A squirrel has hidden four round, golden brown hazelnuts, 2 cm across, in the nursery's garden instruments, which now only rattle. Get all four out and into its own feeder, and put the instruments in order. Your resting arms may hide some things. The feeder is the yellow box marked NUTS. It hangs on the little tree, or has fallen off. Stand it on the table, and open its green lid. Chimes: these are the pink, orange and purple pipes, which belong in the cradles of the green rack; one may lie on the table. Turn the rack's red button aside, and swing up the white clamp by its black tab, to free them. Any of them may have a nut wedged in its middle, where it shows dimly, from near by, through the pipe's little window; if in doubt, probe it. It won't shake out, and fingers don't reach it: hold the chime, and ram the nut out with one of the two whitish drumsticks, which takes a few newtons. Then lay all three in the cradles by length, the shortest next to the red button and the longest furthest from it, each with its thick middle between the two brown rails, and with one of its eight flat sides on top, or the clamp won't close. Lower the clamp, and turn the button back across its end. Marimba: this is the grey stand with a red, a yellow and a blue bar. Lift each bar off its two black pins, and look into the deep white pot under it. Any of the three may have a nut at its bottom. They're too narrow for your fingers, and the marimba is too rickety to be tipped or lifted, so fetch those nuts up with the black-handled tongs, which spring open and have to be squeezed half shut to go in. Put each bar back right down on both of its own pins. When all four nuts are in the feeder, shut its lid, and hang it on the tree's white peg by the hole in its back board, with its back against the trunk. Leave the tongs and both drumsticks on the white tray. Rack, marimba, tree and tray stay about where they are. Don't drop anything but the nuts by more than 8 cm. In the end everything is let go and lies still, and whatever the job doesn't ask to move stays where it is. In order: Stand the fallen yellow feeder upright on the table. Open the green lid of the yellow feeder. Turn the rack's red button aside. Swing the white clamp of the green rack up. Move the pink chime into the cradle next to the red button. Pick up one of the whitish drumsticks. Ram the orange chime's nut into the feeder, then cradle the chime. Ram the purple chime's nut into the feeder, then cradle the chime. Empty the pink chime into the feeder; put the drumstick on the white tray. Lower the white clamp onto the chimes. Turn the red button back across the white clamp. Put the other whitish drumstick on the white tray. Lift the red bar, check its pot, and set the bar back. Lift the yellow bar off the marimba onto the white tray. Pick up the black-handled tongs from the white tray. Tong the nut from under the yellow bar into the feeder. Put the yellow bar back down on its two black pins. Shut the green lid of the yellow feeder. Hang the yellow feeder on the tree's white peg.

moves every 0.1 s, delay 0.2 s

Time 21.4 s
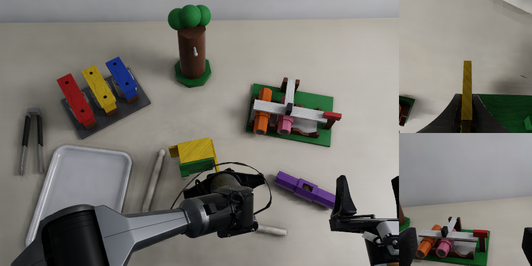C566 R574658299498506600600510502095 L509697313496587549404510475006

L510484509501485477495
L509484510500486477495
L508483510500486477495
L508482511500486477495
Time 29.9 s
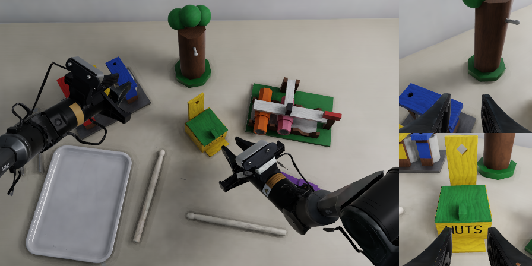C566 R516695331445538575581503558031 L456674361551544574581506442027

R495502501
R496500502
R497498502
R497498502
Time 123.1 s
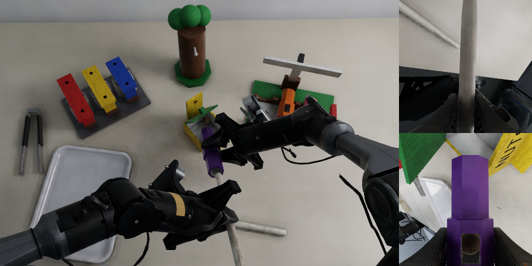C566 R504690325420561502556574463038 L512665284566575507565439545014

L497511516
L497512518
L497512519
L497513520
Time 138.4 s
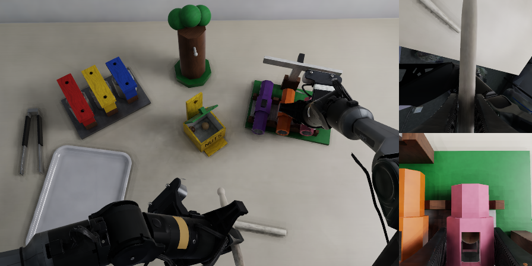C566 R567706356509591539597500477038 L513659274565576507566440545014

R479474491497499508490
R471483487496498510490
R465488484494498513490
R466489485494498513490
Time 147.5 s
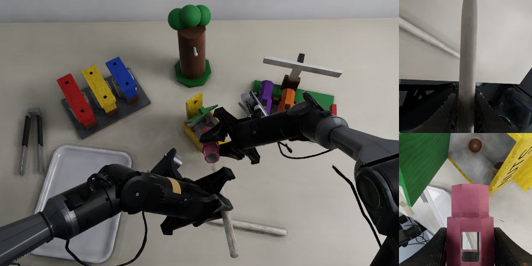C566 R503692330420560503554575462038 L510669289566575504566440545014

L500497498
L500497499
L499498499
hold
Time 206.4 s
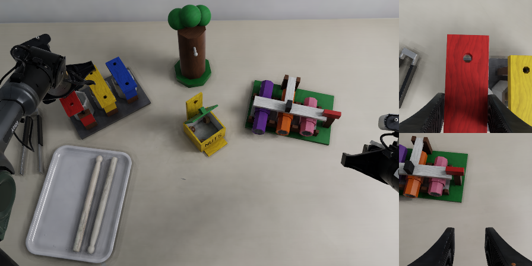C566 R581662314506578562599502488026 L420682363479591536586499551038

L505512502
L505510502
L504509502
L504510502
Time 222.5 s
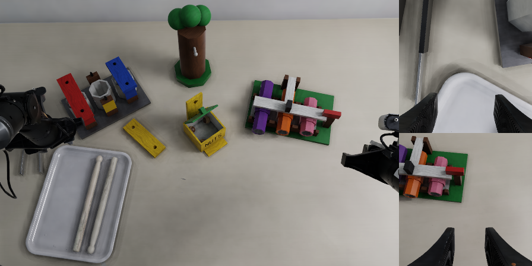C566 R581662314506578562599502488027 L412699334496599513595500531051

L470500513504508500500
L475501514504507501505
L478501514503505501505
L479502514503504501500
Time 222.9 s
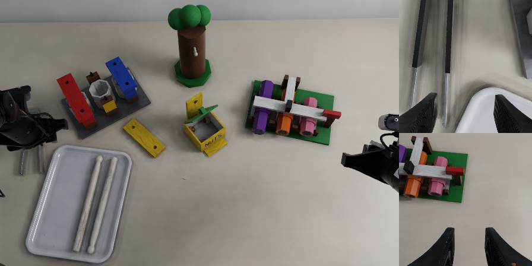C566 R581662314506578562599502488027 L404700336497599516597499523053

L482501513503503501500
L485501511503503501500
L487500510503502501500
L489500510
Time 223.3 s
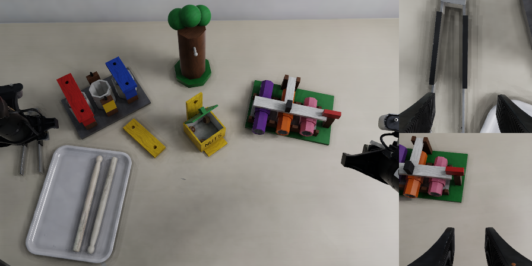C566 R581662314506578562599502488027 L398701339497598517598500518056

L489499510502501500500
L489499510502501500500
L489500509502502501500
L493500506
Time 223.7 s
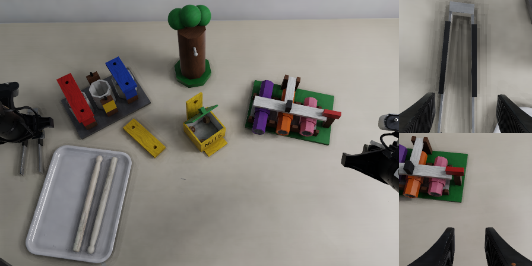C566 R581662314506578562599502488027 L395701341497598518599500516056

L496499505
L497498506
L497498506
L497498506
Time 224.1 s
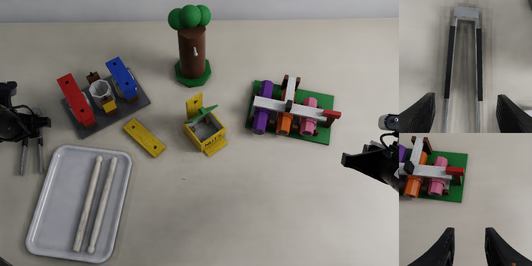C566 R581662314506578562599502488027 L394702341496598518599501515056

L497499504
L498499502
hold
hold
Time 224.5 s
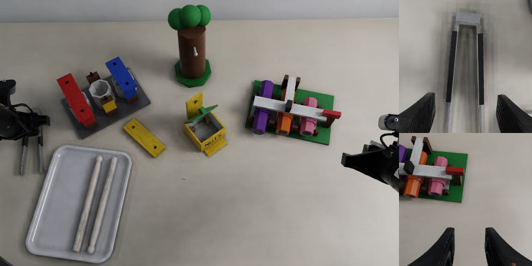C566 R581662314506578562599502488027 L393702342496598519599501515056

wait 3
L500510503
L500518506
L500517506
L501515505
L501513504
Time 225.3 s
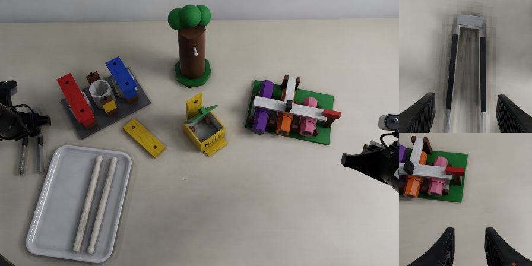C566 R581662314506578562599502488027 L393706343496598519599501516056

L500513504
L501512503
L501508502
L501507502
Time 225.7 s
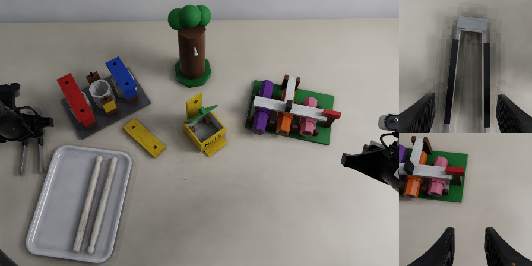C566 R581662314506578562599502488027 L392710345496598520599501516056

L501508502
L502509502
L502509502500501500500
L502506502
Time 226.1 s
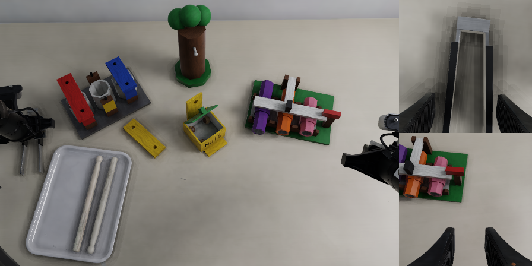C566 R581662314506578562599502488027 L392712345496598520599501516056

L502503501
L502501500
L502500501
L502500500
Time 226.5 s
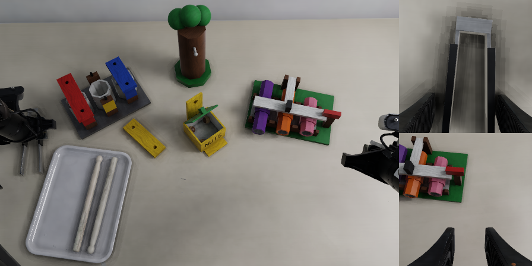C566 R581662314506578562599502488027 L392714346496598520599501515056

L502500500
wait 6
L500500500500500500474
L500500500500500500474
L500500500500500500486
hold
hold
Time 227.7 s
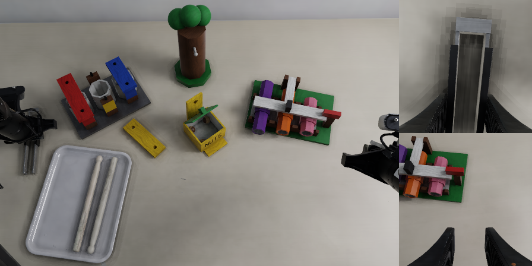C566 R581662314506578562599502488027 L392714346496598520599501515032

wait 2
L500485499
L500471499
L511469489498502499500
L521471481496504498500
L524481478495505498500
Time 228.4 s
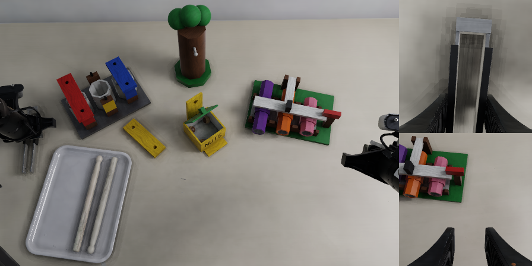C566 R581662314506578562599502488027 L393709345497598520599500514032

L530490474494506498500
L533495472494507498500
L537496470494508498500
L527497477495505499500
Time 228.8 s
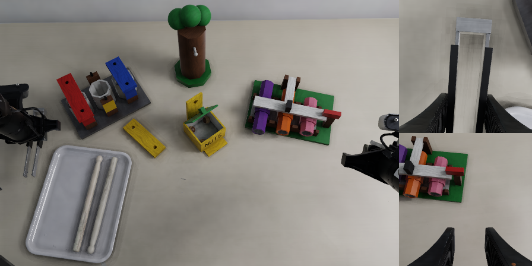C566 R581662314506578562599502488027 L404704337500599515600499506032

L528496479496506499500
L531496479496507499500
L537496476496509499500
L528497480496507500500
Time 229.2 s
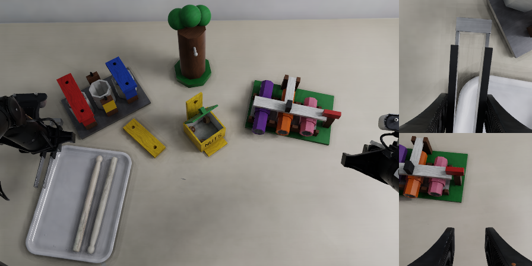C566 R581662314506578562599502488027 L412703332502599512600498499032

L529497482497507500500
L533497482498509500500
L538496480498511501500
L528497484498508501500
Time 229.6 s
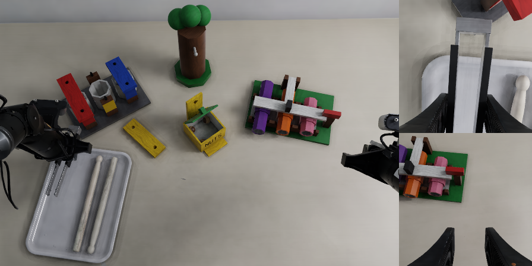C566 R581662314506578562599502488027 L425702326504599510599497487032

L529497486499509501500
L532497487500510501500
L539497485500513501500
L529497489500509501500
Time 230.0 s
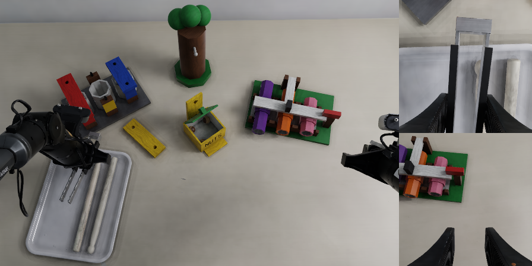C566 R581662314506578562599502488027 L435702323505600509597498477032

L529498492502510501500
L533498493503511500500
L539498492503513500500
L529497495503509500500
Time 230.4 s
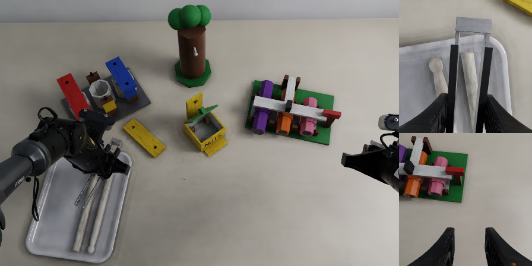C566 R581662314506578562599502488027 L448702319506599509592498462032

L530498496503509500500
L534498497504510500500
L541498498504513499500
L531499500504510499500
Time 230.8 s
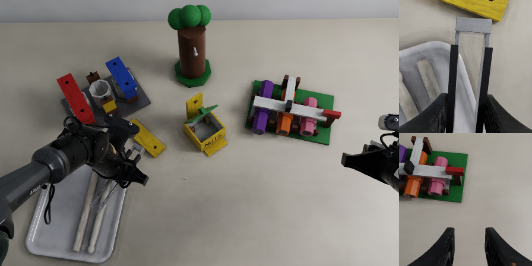C566 R581662314506578562599502488027 L457702316507599510588499452032

L532500500504509499500
L536502499504510499500
L541502499504512499500
L532501501503509499500
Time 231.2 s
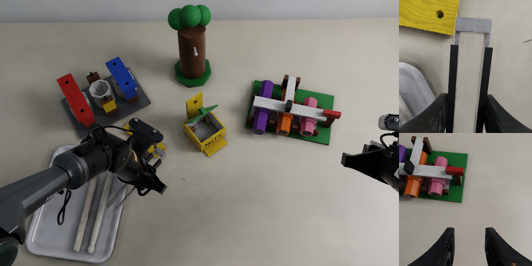C566 R581662314506578562599502488027 L469702315510599513581499441032

L524507502503507499500
L519513502502505499500
L517515501502505499500
L515514501502504499500
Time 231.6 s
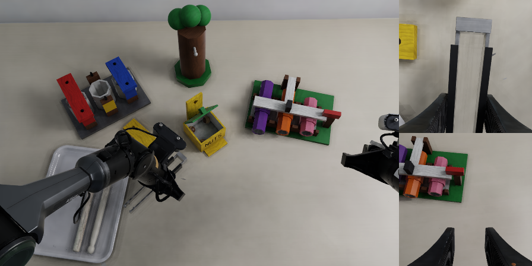C566 R581662314506578562599502488027 L478705314512598514575500434032

L511509501502503499500
L507508502
L503508501
L502509501
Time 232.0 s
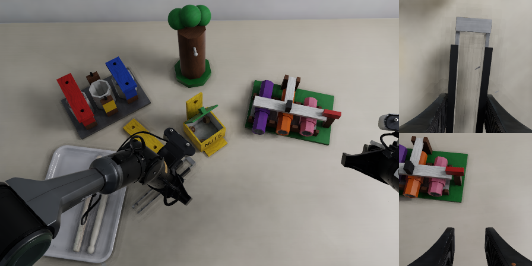C566 R581662314506578562599502488027 L481709314514598515573501431032

L501510500
L500511499
L499511499
L499508499
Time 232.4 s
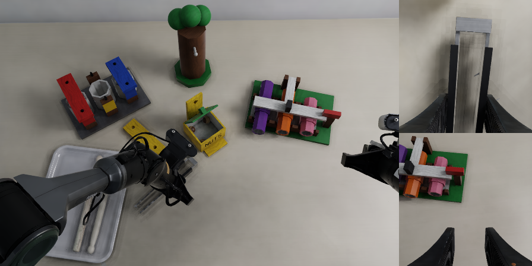C566 R581662314506578562599502488027 L482712315514598516572501431032

L499505499
L499503499
L499502498
L499502498
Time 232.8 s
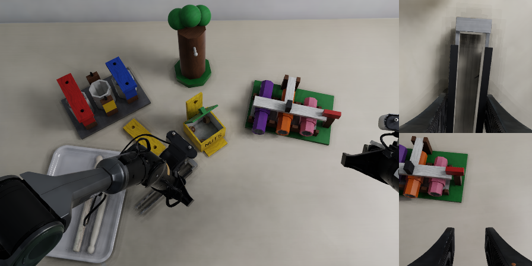C566 R581662314506578562599502488027 L482713315514598516572501431032

L499502499
L500502499
hold
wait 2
L500500500500500500527
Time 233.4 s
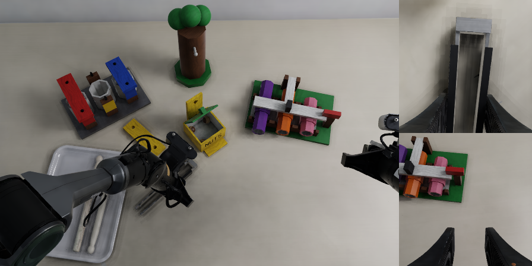C566 R581662314506578562599502488027 L482713314514598515572501431032

L500500500500500500527
L500500500500500500514
hold
hold
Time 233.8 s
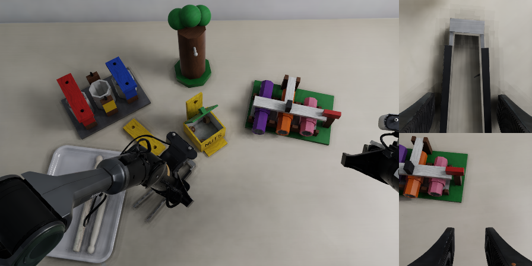C566 R581662314506578562599502488027 L482713314514598515572501431057

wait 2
L497488498
L495476496
L493467494
L491463492
L492473495
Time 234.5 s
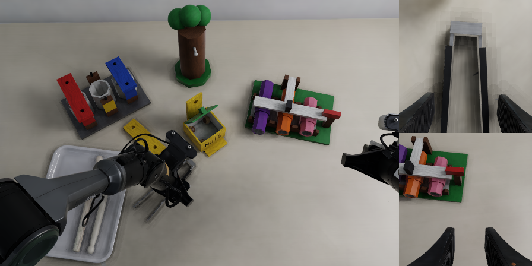C566 R581662314506578562599502488027 L482708314515598516572500431057

L495484499
L497492502
L498494503
L498494504
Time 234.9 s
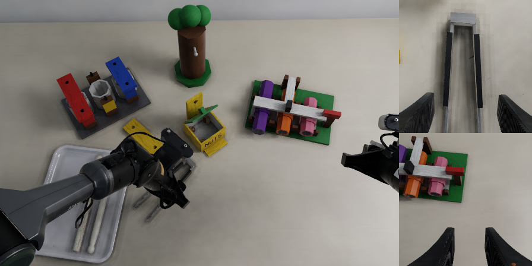C566 R581662314506578562599502488027 L480703311514598514572500431057

L498494503
L499495503
L499496502
L499498501
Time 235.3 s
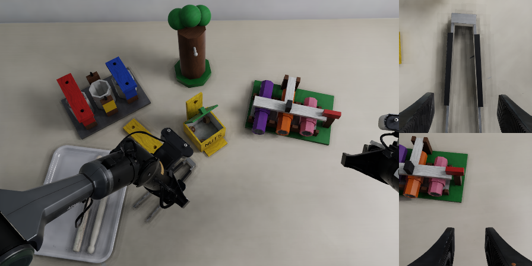C566 R581662314506578562599502488027 L480702312514598515572500430057

hold
hold
hold
L502510502499499500500
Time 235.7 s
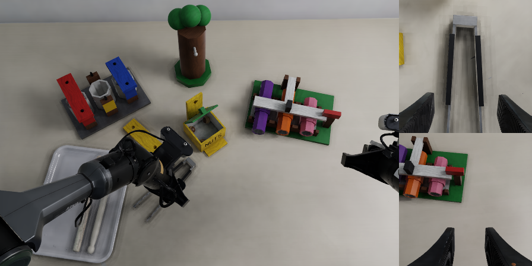C566 R581662314506578562599502488027 L480702312514598515572500431057

L503518504
L503518504
L504518505
L504518504500499499500
L504518503
L503517503
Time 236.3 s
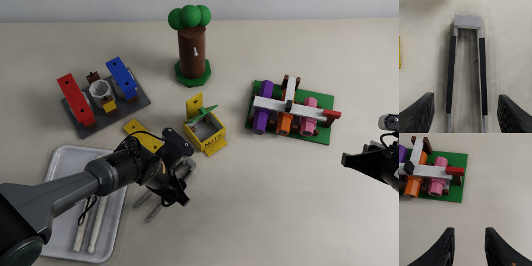C566 R581662314506578562599501488027 L481707313513598515573501431057

L502513501
L502513500
L502513500500499500500
L502514500
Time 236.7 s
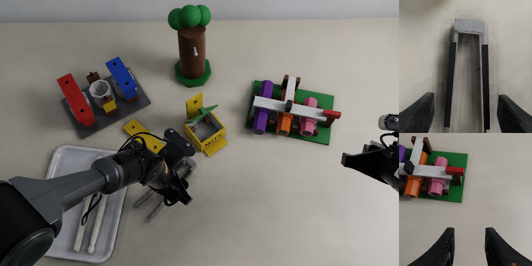C566 R581662314506578562599501488027 L481710314514598515573500432057

L502514499
L501512499
L500509498
L499508498
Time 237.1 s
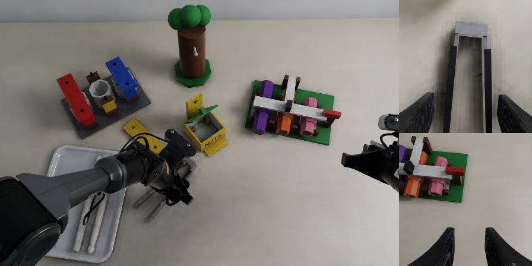C566 R581662314506578562599501488027 L482712315514598516574500432057

L499507498
L499507497
L499507497
L499506497
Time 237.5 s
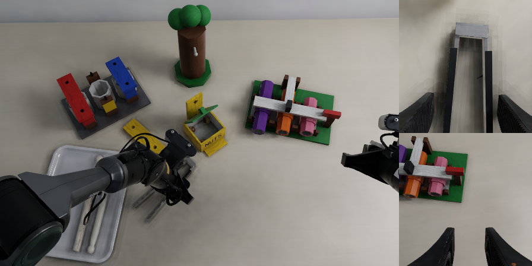C566 R581662314506578562599501488027 L482712315514598516574500432058

L500503498
hold
hold
hold
